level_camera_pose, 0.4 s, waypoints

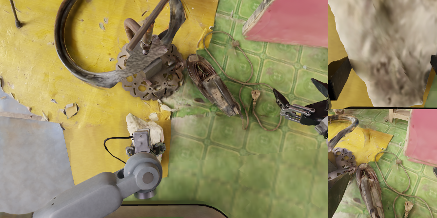R 339 534 118, -21 60 77, 97 0 26, 101. L -39 853 -50, -2 99 17, 99 0 11, 92. Camera 909, 3 99 10, 100 -3 0
R585634279479560577597500526101 L490713238498599517599500511092

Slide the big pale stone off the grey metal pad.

L490714237498598517599500511101
